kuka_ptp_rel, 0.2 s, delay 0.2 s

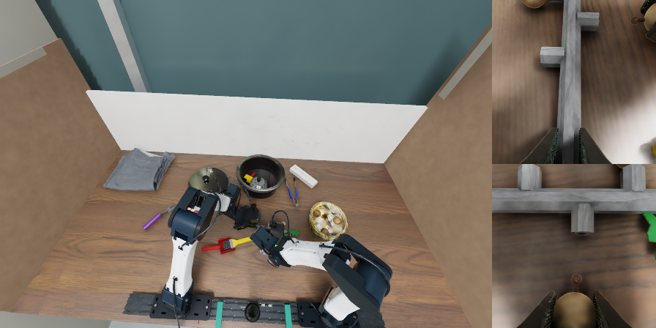R joints 51 94 37 -16 27 54, 242 -77 21, 52 -9 -85, -14 -99 2, 23. L joints -20 122 65 -20 48 74, 322 4 15, -11 -75 -65, -99 15 -1, 14. Camera -84 45 882, 67 1 -74, 5 -100 2

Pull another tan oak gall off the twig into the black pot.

R: PTP_REL {A1 2.14, A2 -1.30, A3 0.21, A4 -1.89, A5 0.17, A6 2.34}
R: GRIP(9.7)
L: GRIP(0.0)
